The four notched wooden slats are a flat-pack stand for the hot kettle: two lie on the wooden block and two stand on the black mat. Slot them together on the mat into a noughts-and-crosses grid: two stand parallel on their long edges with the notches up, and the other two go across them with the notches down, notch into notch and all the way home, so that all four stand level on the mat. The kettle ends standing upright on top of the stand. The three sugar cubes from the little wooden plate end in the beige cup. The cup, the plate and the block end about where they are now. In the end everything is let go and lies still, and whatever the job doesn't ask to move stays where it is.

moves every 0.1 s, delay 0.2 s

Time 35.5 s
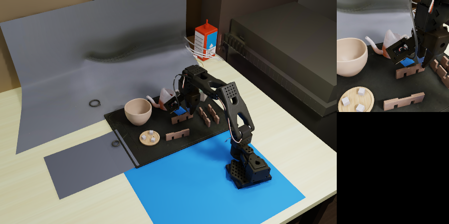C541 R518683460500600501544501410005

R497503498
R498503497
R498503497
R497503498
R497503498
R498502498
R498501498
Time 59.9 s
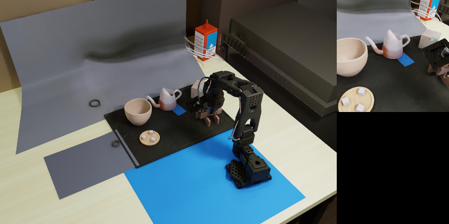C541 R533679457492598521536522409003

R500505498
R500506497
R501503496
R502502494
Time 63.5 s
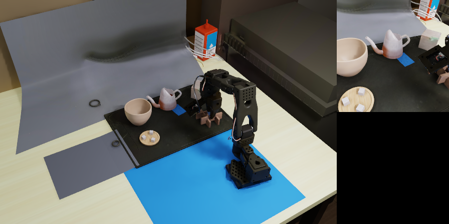C541 R534683455501600500538499408003

R500504499
R500504499
R501505500
R501504499
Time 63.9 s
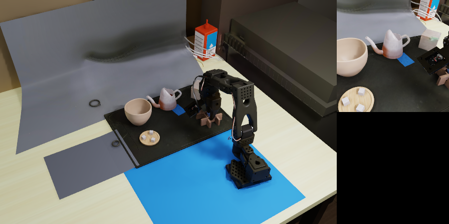C541 R534684455502600497538496408003

R500502498
R500502498
R501502499
R501503499
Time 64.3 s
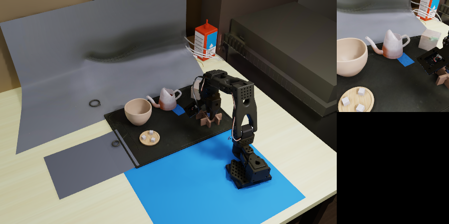C541 R534685455502600498538497408003

R501503498
R501502499
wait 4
R500501499500500500514
R500501499500500500510
R500501499499500500507
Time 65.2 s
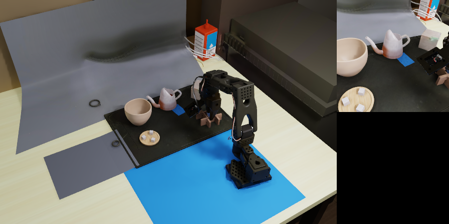C541 R534685455502600498538497408003

R499496503
R499497502
R499497501
R500497500
R500497499
R500498499
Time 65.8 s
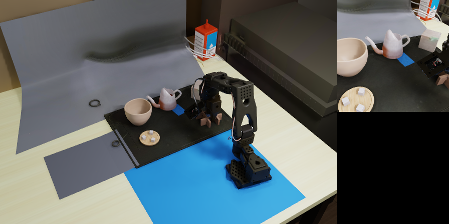C541 R534686454503600495538495408012

hold
hold
hold
R500490501501500500500
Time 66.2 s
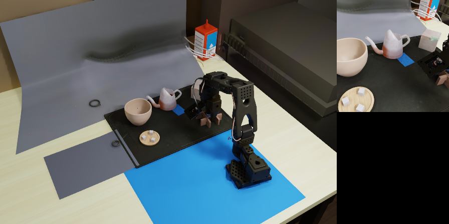C541 R534686454503600496538495408012

R499481502
R498477504
R499477503
R500486502502480502500
R499496502502460502500
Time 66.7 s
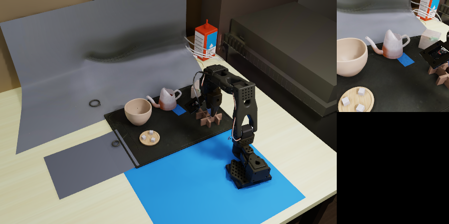C541 R534679454503600494538494408012

R500500500500455501500
R500500501500455501500
R501500502500456501500
R502500502500456501500
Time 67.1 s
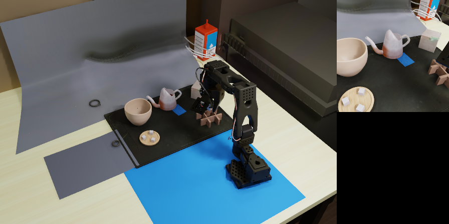C541 R533676454502600497583496444012

R501500502500455501500
R501501502499455501500
R490502495500468501500
R480502487501480501500
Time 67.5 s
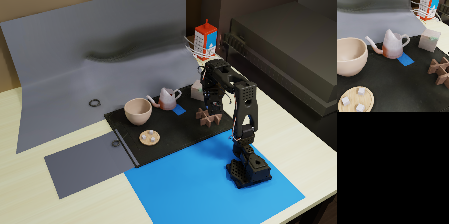C541 R533676454502600498599499512012

R476502484502482501500
R475501485502482501500
R476503485501482501500
R476504485502483501500
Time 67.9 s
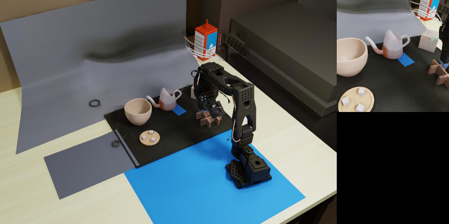C541 R528677451501600499592499539012

R475502485502483501500
R474501485502482502500
R473501485502482502505
R472501485502482503505
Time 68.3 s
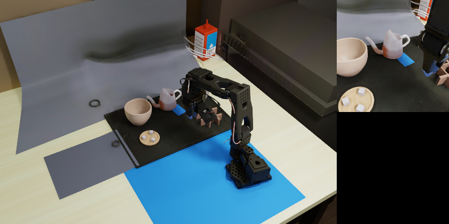C541 R517677444500600502579499562012

R472502483502482502505
R472502483502483502500
R473502483501484502500
R476502485501486502500
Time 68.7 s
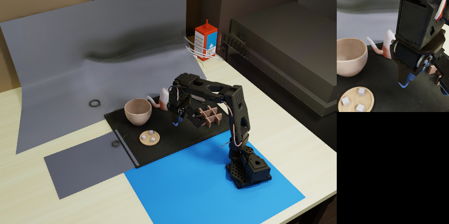C541 R506678438496600504561499579017

R481502487501488501500
R485502489501491501500
R487502491500492500500
R490501493500493500500
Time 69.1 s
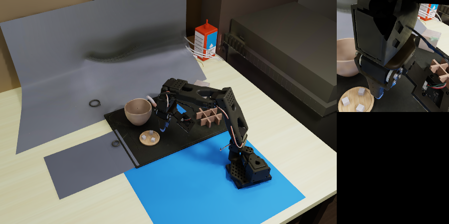C541 R497678433492600505547499588017

R491501494501495501500
R492501494500496501500
R493501494500496500500
R493501495500496500500
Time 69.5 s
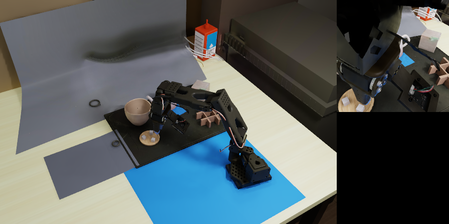C541 R493678431491599505540499592017

R493501495500495500500
R495501496500496500500
R497501497
R499501498
